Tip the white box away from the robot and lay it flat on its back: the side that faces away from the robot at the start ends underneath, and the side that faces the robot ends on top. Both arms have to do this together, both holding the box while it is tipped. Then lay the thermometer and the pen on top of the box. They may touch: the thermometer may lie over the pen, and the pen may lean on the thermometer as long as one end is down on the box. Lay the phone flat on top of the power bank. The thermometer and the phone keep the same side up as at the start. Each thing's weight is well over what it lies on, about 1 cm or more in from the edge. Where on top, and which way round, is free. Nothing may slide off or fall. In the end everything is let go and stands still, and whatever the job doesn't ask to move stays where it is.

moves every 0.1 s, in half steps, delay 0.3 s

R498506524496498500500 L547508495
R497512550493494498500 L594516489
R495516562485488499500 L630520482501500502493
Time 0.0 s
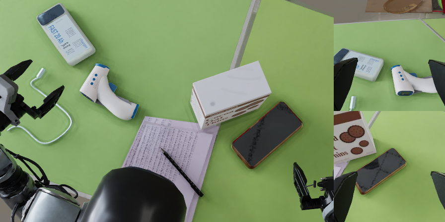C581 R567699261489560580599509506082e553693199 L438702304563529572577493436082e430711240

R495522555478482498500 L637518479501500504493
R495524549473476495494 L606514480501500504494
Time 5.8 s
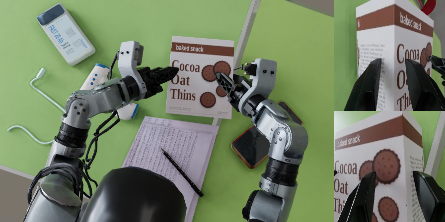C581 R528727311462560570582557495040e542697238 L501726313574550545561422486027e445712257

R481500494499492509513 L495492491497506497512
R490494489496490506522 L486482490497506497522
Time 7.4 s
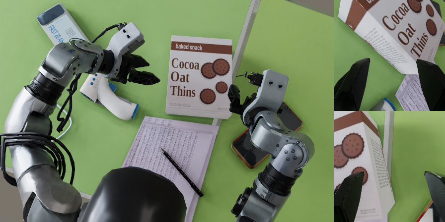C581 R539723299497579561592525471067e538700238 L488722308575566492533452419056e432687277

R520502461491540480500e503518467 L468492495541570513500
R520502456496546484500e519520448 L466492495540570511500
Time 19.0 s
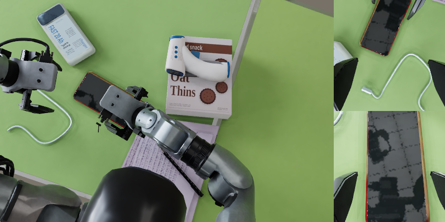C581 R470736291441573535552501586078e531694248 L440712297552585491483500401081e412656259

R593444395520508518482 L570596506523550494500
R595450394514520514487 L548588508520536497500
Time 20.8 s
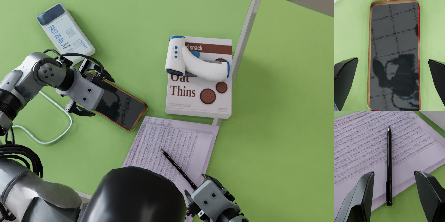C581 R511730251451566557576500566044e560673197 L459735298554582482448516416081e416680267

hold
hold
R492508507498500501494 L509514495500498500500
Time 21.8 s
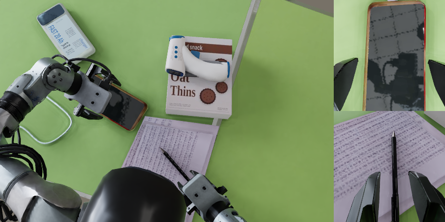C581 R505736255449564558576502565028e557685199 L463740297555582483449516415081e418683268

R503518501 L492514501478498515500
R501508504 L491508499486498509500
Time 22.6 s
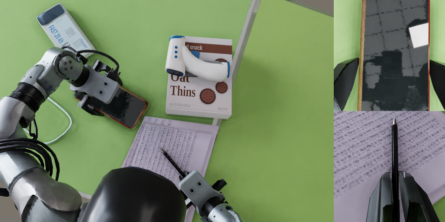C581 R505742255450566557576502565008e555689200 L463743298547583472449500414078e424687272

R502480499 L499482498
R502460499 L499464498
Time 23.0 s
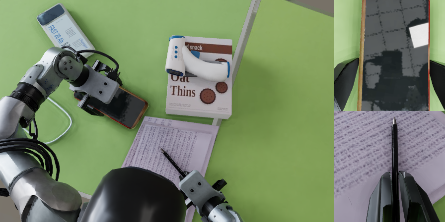C581 R505742255451566556576501565008e556688200 L462743298546584471449498414078e423686272

R492420503 L513434506504500494490
R490458502 L511464502502500495490
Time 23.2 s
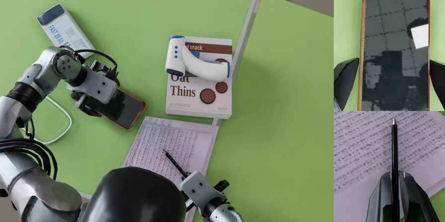C581 R506739255452568556576500565008e557686200 L461740297545584470449497414078e422684272

R491486503 L510486503
R495492504 L505490507
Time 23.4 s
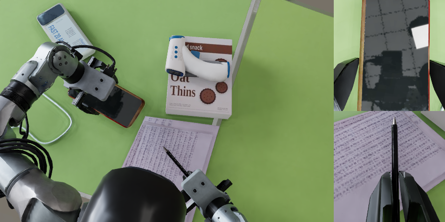C581 R506731255452567556576500565008e559683200 L461734298545584471449497414078e420681272

R497492503 L505490507
R497492503 L505490509
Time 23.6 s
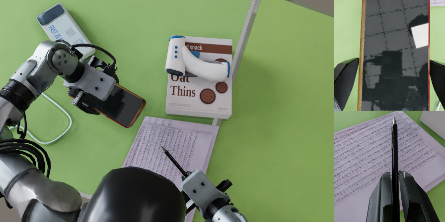C581 R506728255451567556576501565008e559681201 L462732297546584470449497414078e420680271

R497494503 L505492507
R496498501 L504496505
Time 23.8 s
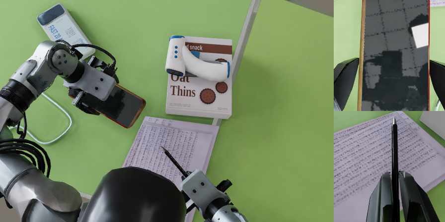C581 R506728255451567556576501565008e559681201 L462732297546584470449497414078e420680271

hold
hold
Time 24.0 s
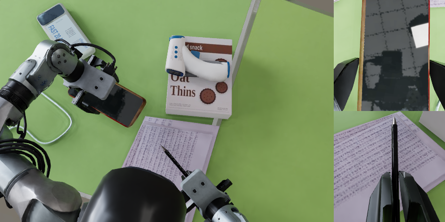C581 R506727255451567556576501565008e560681201 L462731298546584471449498414078e420680271

hold
hold
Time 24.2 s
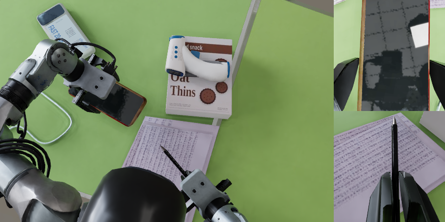C581 R505727255451566556576501565008e559681201 L463731298547584471449499414078e420679271

R502484512509494507494 L484498525500478500490
R504468522516488515494 L467498550500456500490
R512460549525480523494 L453498569500434500490
R513460570529474528494 L450498572500424500490
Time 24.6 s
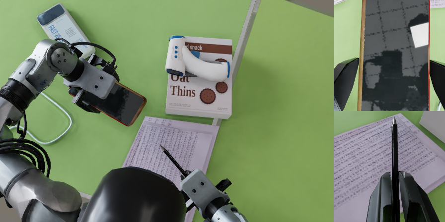C581 R505727256450566557576502565008e560681201 L462731298547583472450499413078e420679271

R519470585525468523494 L451498569500420500490
R521478586519464516494 L454498566498420501490
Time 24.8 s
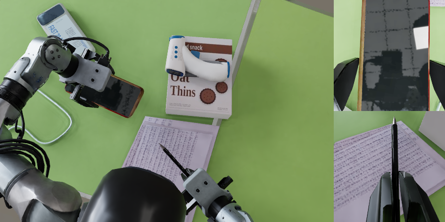C581 R505724257444560557573503568008e560679200 L460730303551583479462499407078e419679271

R526490588508462505494 L453498564498418501490
R530500587499460496494 L451498563498418501490
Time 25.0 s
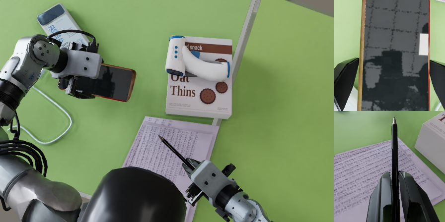C581 R506720266432547556564503576008e560681204 L455730310555583494490500401078e418678270

R531512584489462483494 L448500562498418501490
R534518581483466472494 L448502562498420501490
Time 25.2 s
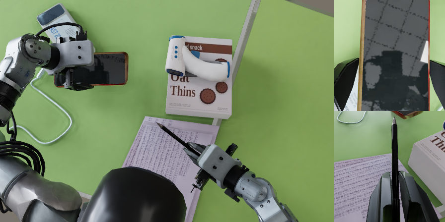C581 R506718272425543551557501582008e560683208 L453730314555583504508500400078e417677269

R535526577480474463494 L444504568498418501490
R536530574480480458494 L442506573498420501490e527526522
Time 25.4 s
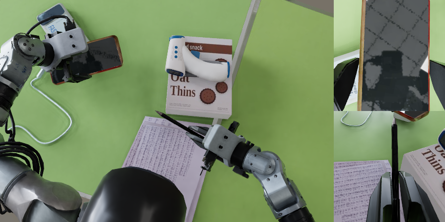C581 R508717282418544538542499591008e559686220 L449729321552583520537499407078e417677269

R532536558486490469494 L444514568499438503490e536528529
R531538544491498482494 L441524560498456505490
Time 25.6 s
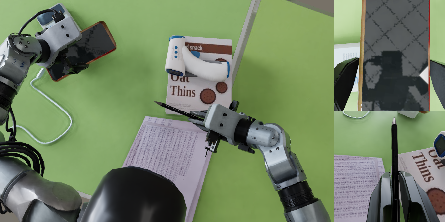C581 R508717287419550529534500594008e557685228 L446730325548583529553499415078e417677270

R524532525497502492494 L448530538499476509490
R515522518 L464540513499490509490
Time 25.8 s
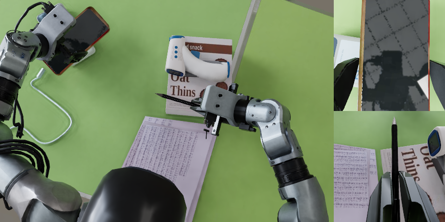C581 R510721294425563519526501597008e553684238 L443731333541582539573496432078e421680273

R510508511 L477530496499498509490
R507502508 L489514498500502506490
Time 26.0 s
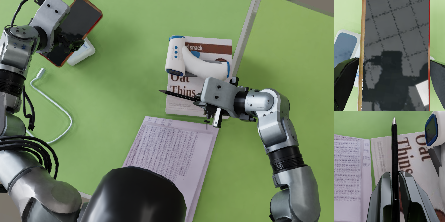C581 R512724295426565518526503597008e551684241 L440732337537582543579497438078e424682275

R509500507499504498516 L491504499500502506514
R509500507499504498516 L491502499500502506505
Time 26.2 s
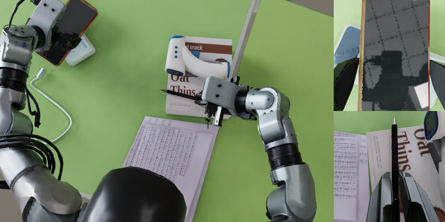C581 R512726296426565517525503597008e550684242 L438735338535583544581497441078e426683276

R509500507499504498512 L493502498500502506500
R509502507 L490504497498502507500
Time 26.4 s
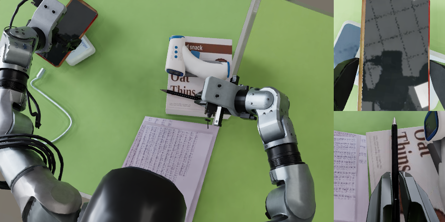C581 R512726296426565517524502597009e550685242 L438736338535583544581497441078e426683276

R509500507 L492506496498502505500
R507498506 L492506496
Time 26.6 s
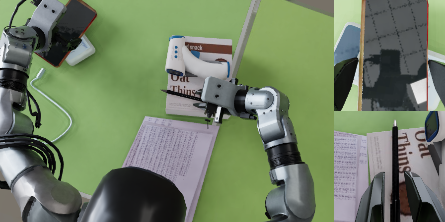C581 R512726296425564517524502597021e550685242 L438735338535582545580498441081e426683276

R506498504 L497504497
R503500503
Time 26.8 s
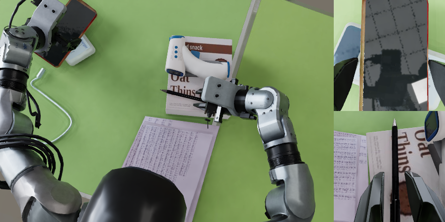C581 R512726296426565517524502597022e550685242 L437735338534583544580499440081e426683276

hold
R503486501 L499488498
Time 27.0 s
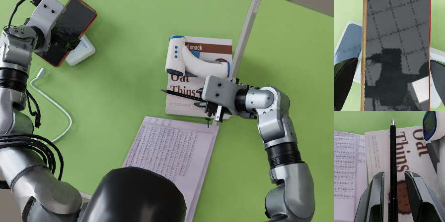C581 R512726296426565518525502597022e550684243 L437735338534583544580499440081e426683276

R502472499 L499474498
R521444492 L487444481
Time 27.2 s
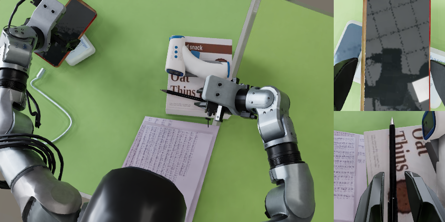C581 R513726297426565518525502597022e550684243 L437736338534583544580499440081e426683276

R531418486501496504500 L479422467
R535412485503496508500 L480418458
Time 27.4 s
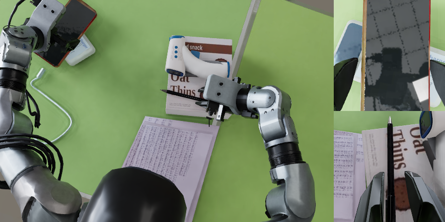C581 R514725297427566519527502596022e550684242 L436735338533584543580500440081e425682275

R529424485503494508500 L494430460501502491500
R511452490503494508500 L502456478502500493500
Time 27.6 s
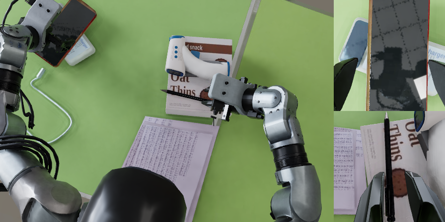C581 R519720296430568520529502596022e553681241 L431728335530585543580502441081e421678273

R497470497505494507500 L511472494504500492500
R487484499502494506500 L514488503502500493500
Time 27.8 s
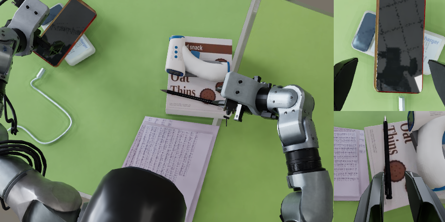C581 R522715295429568520529502596022e555678239 L430724332530585543580501440081e417675270

R489486500504494505500 L505492502
R489488500504494505500 L503494503
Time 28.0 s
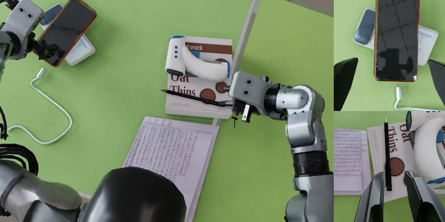C581 R524712295429567520529503596022e556677239 L430721330532585543580500440081e415673267

R489488500504494505500
R492490501
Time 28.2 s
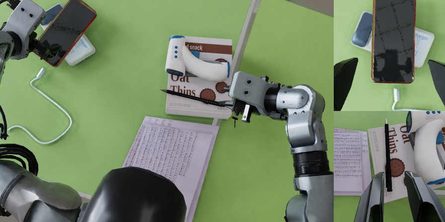C581 R524712295429567520529503596022e556677239 L431720330532584543580500440081e415673267

R494494500 L503496501
R496496501
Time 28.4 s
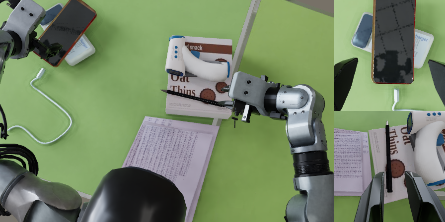C581 R524712294428566519528502596022e556676239 L430720330532584543580500440081e415673268

hold
hold
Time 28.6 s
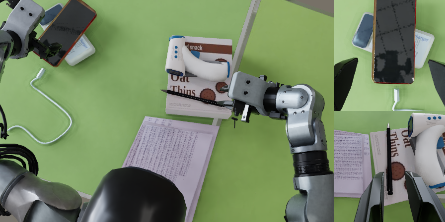C581 R523711294427565519527502596022e556676239 L430720330532584543580500440081e415673268

hold
hold
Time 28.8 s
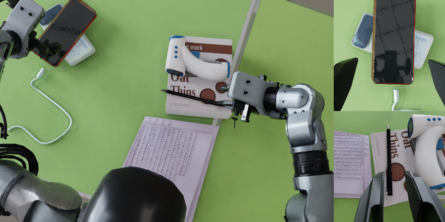C581 R523711295427565519527502596022e556676239 L431720330533584543580500440081e415673268

hold
hold
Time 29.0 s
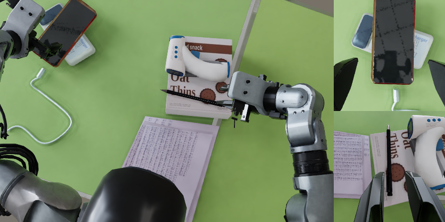C581 R523711295427565519526502596022e556676239 L431720330533584543580499440081e415673268

hold
hold
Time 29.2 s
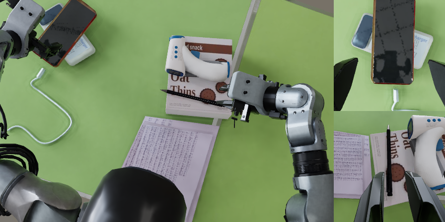C581 R523711295427565519526502596022e556676239 L431720330533584543580499440081e415673268

hold
hold
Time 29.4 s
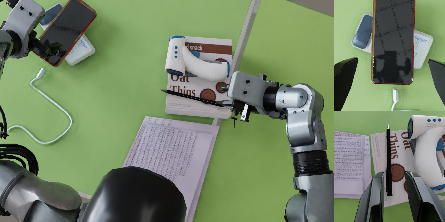C581 R523711295427565519526502596022e556676239 L431720330533584543580499440081e415673268

hold
hold
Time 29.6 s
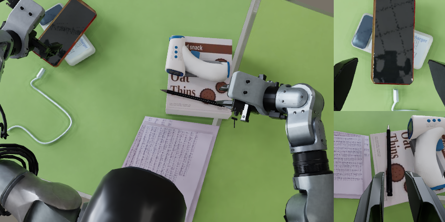C581 R523711295427565519526502596022e556676239 L431720330533584543580499440081e415673268

hold
hold
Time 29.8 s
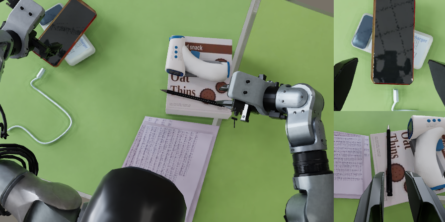C581 R523711295427565519526502596022e556676239 L431720330533584543580499440081e415673268

done
